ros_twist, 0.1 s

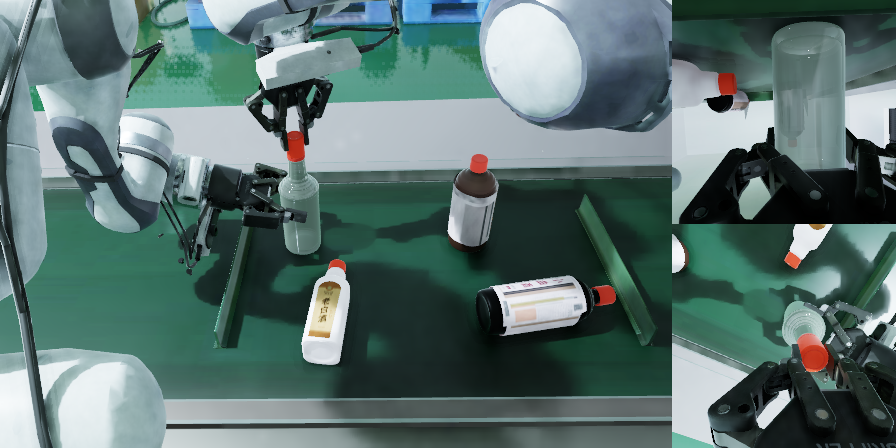R 564 141 229, 2 -3 -100, -43 90 -3, 29. L 567 136 96, 0 -96 -27, 100 -1 3, 66. Camera -186 38 702, 75 4 -66, 3 -100 -4

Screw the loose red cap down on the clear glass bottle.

right_twist: {linear: {x: 0.000, y: 0.000, z: 0.000}, angular: {x: 0.00, y: 0.00, z: 0.00}}
right_gripper: {position: 0.055}
left_twist: {linear: {x: 0.000, y: 0.000, z: 0.000}, angular: {x: 0.00, y: 0.00, z: 0.00}}
left_gripper: {position: 0.025}
